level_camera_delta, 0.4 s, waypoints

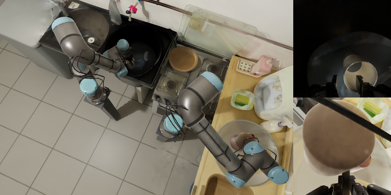R 621 1127 7, 17 93 33, 90 -28 34, 16. L -133 1373 744, 10 99 11, -61 -3 79, 39. Camera 1369, 0 96 29, 100 0 0

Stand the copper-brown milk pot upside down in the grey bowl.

R503577496500500499484 L505519500500500500499
